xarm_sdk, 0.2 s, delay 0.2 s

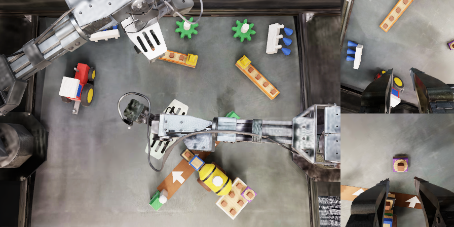R 39 -3 73, 0 -2 -100, 87 -50 1, 36. L 238 64 228, 0 1 -100, -86 -51 0, 26. Camera -6 -8 861, 12 1 -99, 0 -100 -1
right.set_servo_cartesian([38.5, -3.1, 73.5, 179.4, 1.2, 60.0])
right.set_gripper_position(473)
left.set_servo_cartesian([238.1, 64.0, 227.5, -179.8, 0.4, -59.6])
left.set_gripper_position(346)

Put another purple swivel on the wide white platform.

right.set_servo_cartesian([43.3, -0.3, 76.6, 179.8, 0.4, 59.8])
right.set_gripper_position(468)
left.set_servo_cartesian([238.2, 63.7, 237.1, -180.1, -1.3, -59.8])
left.set_gripper_position(360)
